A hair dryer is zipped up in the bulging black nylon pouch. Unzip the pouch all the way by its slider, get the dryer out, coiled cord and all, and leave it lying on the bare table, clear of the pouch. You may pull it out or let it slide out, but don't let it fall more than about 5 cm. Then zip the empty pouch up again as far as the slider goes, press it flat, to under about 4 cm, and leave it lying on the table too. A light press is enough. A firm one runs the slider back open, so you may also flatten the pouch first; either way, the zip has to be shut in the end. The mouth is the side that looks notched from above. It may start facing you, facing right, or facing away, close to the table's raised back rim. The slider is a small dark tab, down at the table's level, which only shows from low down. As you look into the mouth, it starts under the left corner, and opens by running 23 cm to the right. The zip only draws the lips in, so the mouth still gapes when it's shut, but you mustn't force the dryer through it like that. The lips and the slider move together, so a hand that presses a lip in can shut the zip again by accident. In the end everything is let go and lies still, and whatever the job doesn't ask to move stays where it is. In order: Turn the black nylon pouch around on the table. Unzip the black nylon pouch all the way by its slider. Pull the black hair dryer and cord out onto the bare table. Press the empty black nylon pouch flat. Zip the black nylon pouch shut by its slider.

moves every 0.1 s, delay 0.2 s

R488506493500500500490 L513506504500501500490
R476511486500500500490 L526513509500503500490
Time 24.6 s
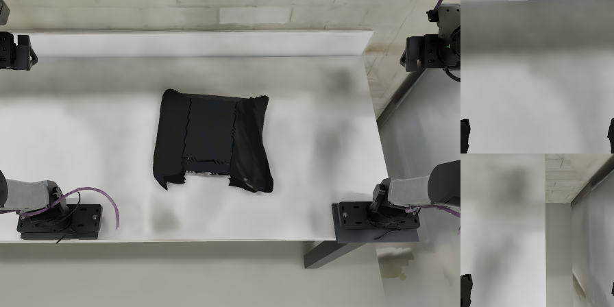C566 R610661376503588548600496502090 L389659375500588547600500501090

R466515480500500500495 L536517513500504500494
R476508483 L525510511
R479507485502505500490 L522507514504498500489
R478511485501506500490 L525510516504498500489
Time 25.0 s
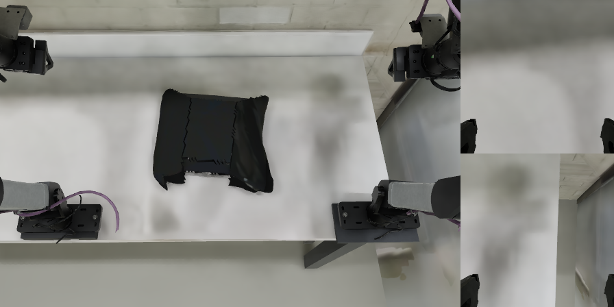C566 R600666370500588547600496507081 L399665377504590544600500492081

R470516481500505500494 L533514517503500500494
R480510485501505501500 L524510515503499499500
R482509486502507501490 L522510517503498500489
R479510485502507500491 L526512518503498500489
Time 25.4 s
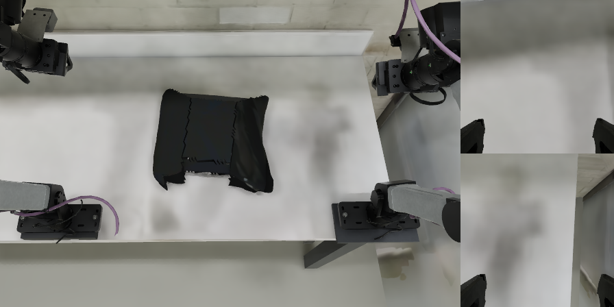C566 R592669366500589546600496508071 L408668380505589545599500489070

R470515481501506500495 L535516519502500500494
R481510486501507500500 L526513516
R485510487502509500490 L524512517502498499489
R483511486502509500490 L527512517503499499489
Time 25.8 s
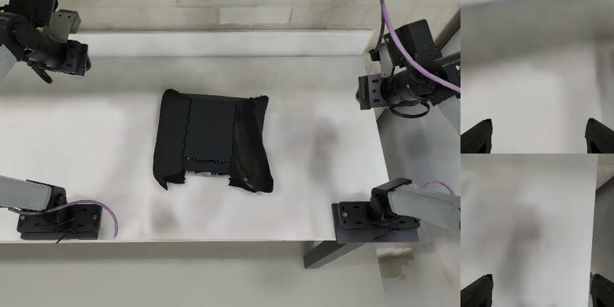C566 R581674359498589546599497510063 L419674384506590544599501485060

R474515481502507500495 L534516518503501500494
R483510487502508500500 L527513515
R485511488502509500490 L525513516502499499489
R483512487502509499490 L528512517503499499489
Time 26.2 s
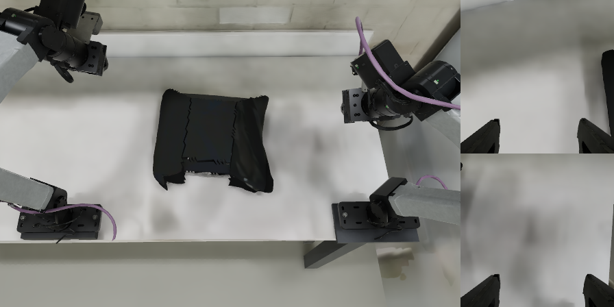C566 R573677354498589546599497510053 L427678387507590544598501483050

R475517482501507498494 L535516519503500499494
R484513488501508498500 L529512515
R485513489502509499490 L528510517503500499489
R482513488503509499490 L530508518504500499489
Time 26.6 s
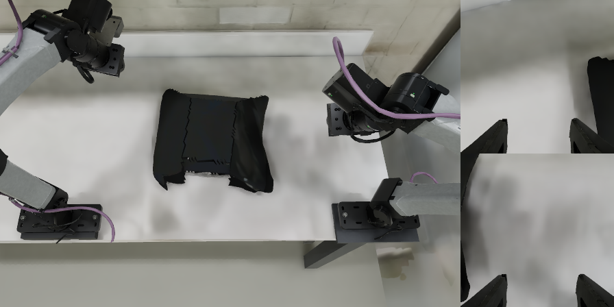C566 R564681348498589546600497509044 L436684390508590543598501480040

R474516483502506498495 L536511521503501499494
R483513489502506498500 L530506518504501498500
R484512490503507499491 L530504519504500498489
R481511489504507500491 L532503519505501498489
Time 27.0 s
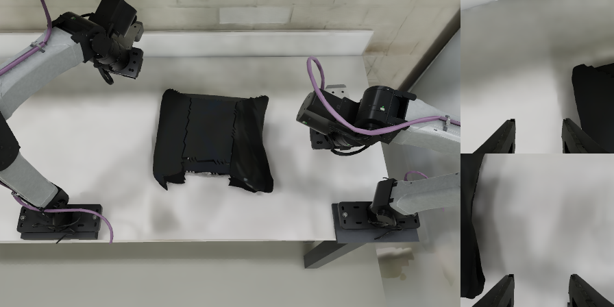C566 R555686342500589545600496507035 L446691394509591541597502476030

R473515484503505499494 L540507522504501498494
R481511490503505499500 L532507517504501498500
R480508491503506500490 L531507517503501498490
R477506490504505501490 L532506519504501498490
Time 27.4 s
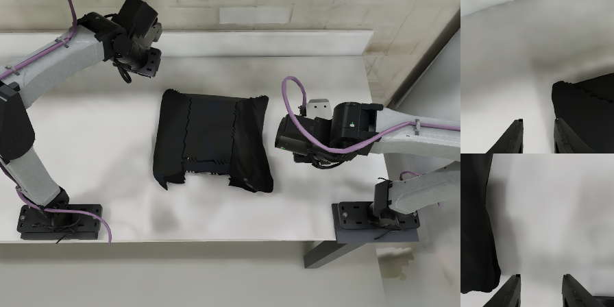C566 R547692336502589545600495505026 L456695398510590541596502472019

R469509485504504501494 L540508522504502498495
R478507490504504501500 L532507517503501498500
R478506490504504501492 L528510514503501499491
R475506490504504501492 L526510514503501498490
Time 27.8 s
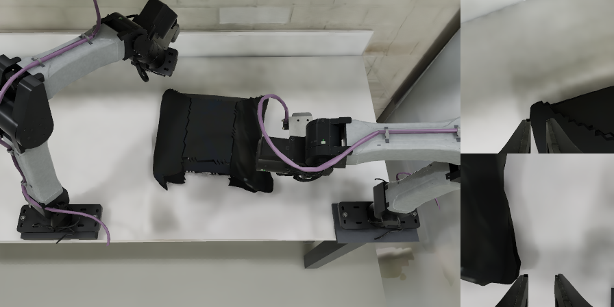C566 R538696330502589545600496504016 L466700402512590541595502469010

R467509485504503500500 L530513517503501498500
R477507490504503500500 L524510514503501498500
R480511491504503500492 L518515511503500498500
R480513491504503500492 L513519509503499498500
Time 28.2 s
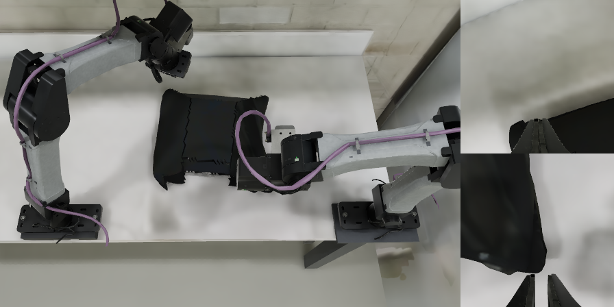C566 R529700325502589545600496503008 L472705404513590541594502466000

R480513492504502499500 L511519509503498498500
R485522494503502499500 L507533505
R492527498503502500500 L504541503
R497534501503502500500 L502546503
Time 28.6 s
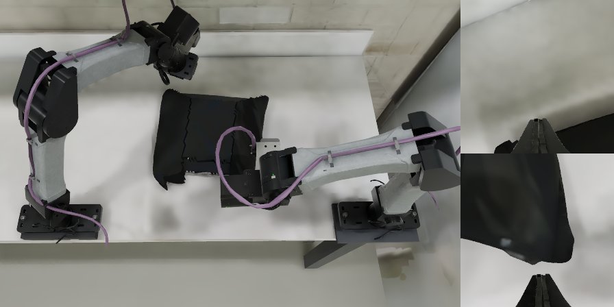C566 R522706321502589546600497502000 L475710406515589543594501466000

R502542501503501498500 L503547505
R503530502503501498500 L504531506503499499500
R502527502503500499500 L505526507503499499500
R501524502503500500500 L506523508504499498500
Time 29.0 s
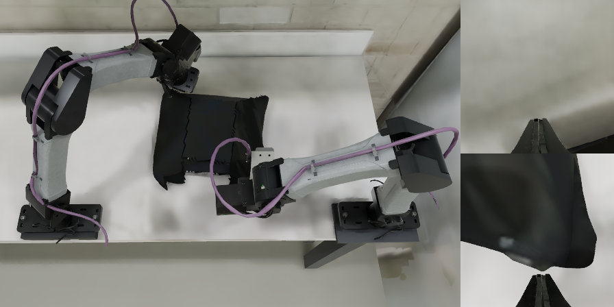C566 R522716321502589546600497501000 L474723405513590541594502466000

R504526502503500498500 L504527505503499499500
R505520502503500497500 L501525502
R504517502503500497500 L500519500
R505514502503500498500 L498517497
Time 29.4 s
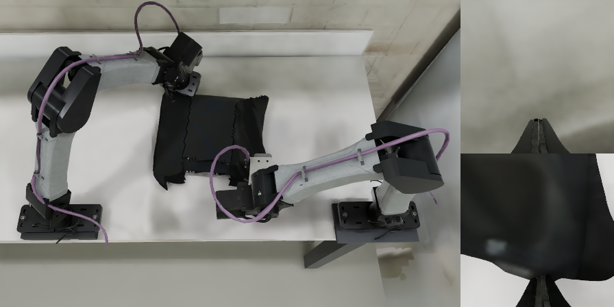C566 R521724321501589545600499500000 L476728407516588545594501467000

R507516502503500497500 L498516496497499502500
R509515502503500496500 L497515495497499502500
R508513502503500496500 L497515495497499503500
R508512502504500496500 L497514495497499503500
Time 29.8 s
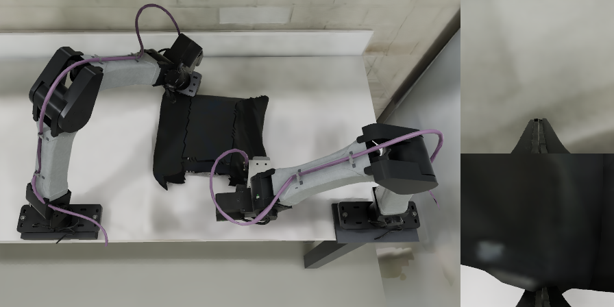C566 R520728321500589545600500500000 L476728408516587546594500467000

R509512502503500495500 L496512494497500503500
R509512502503500495500 L496510493497500503500
R509509503503500495500 L496509493497500502500
R510506503504500496500 L496509493497500502500
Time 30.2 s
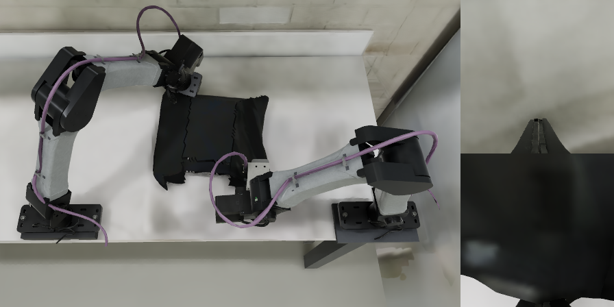C566 R519730321499589545600500501000 L476729408515587547595501468000

R511504503503500495500 L497509493497501502500
R511503503503500495500 L497509493497501502500
R510502503504500495500 L497508494497501502500
R510502503504500495500 L497508493497501502500
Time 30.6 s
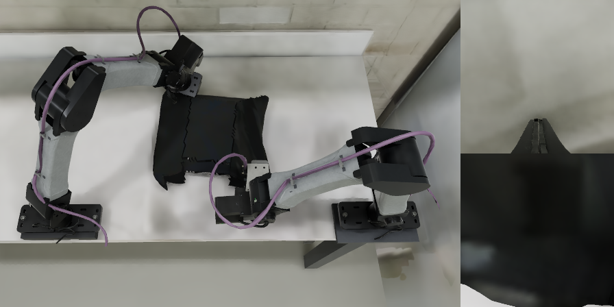C566 R519731321499589545600501501000 L476730409515587547595501468000

R510502503503500495500 L497508494497501502500
R510502503502501496500 L497507494497501502500
R508501502502501497500 L497507494497501502500
R505500501 L497507493497501502500
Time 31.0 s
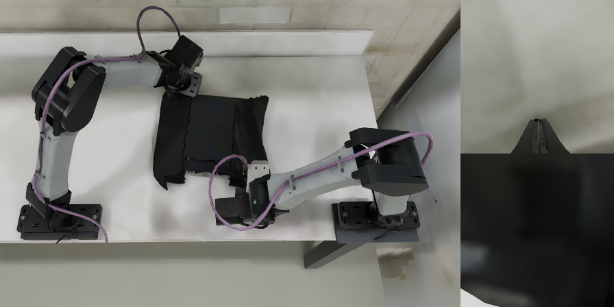C566 R520732321501588547600499501000 L476730409515587547595501468000

R502500501 L497507494497501502500
L497507494497501502500
L497507494497501502500
L497507494497501502500
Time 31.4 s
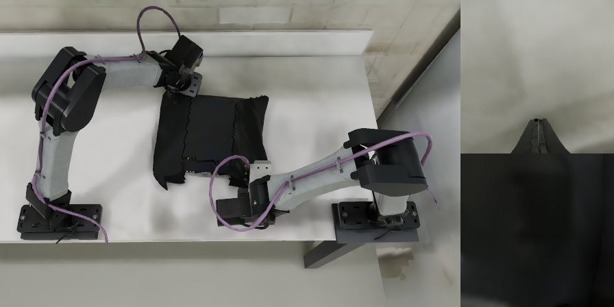C566 R522732322503587549600496500000 L476730409515587547595501468000

R499500507 L495508486497501502500
R500500514 L494510479497501502500
R500500522 L493511471497501503500
R501500527 L491512463495501504500
R504499533499493502500 L485513462492503505500
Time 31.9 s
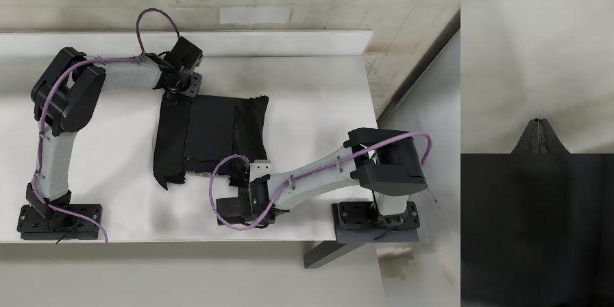C566 R523733324505587549600495499000 L476729409516585551595500470000

R508497537499487503500 L479513463491505506500
R505493533499486504500 L479513468490506506500
R497489537500484507500 L473512471490507506500
R491490539500481508500 L467512473490508507500
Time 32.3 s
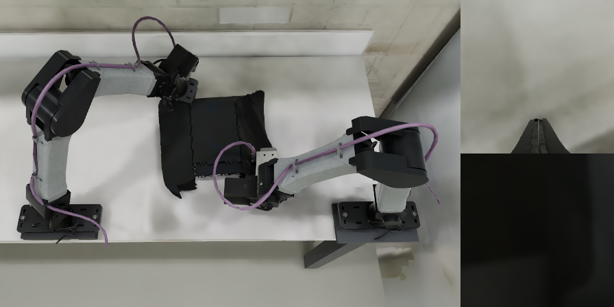C566 R531735334508588548599489503000 L473729403515585551596500471000

R489492537500483509500 L465511474490508507500
R486492541500482509500 L462511473490508507500
R483493543499480510500 L462509472491508506500
R481493540499481510500 L466508473492508505500
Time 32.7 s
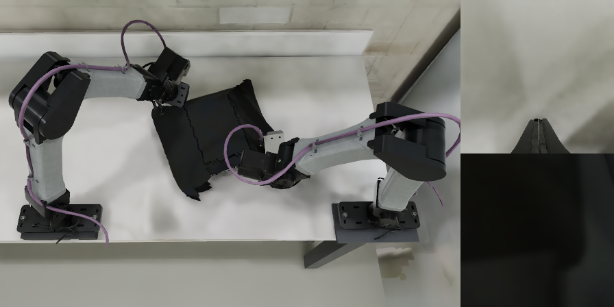C566 R536734345504588547598488516000 L466730401516586549595501469000

R478494543500479510500 L466505469493508504500
R475494543500476510500 L467502466494509503500
R475494533501480510500 L475500470495508502500
R472494533501479509500 L478496470497508501500
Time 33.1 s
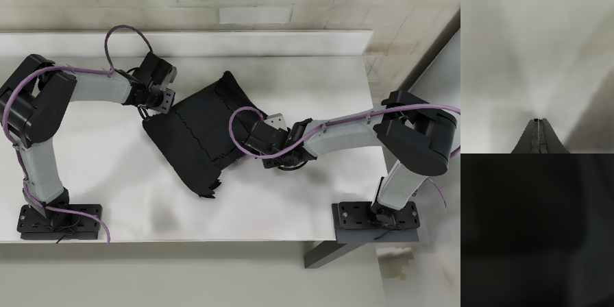C566 R536734357496589545595490528000 L455733393514589544594503466000

R469494533501477508500 L481490472500508499500
R469494530500480508500 L482488475501506498500
R466494534501479508500 L482487474501506498500
R464493535501478508500 L483486474502505497500
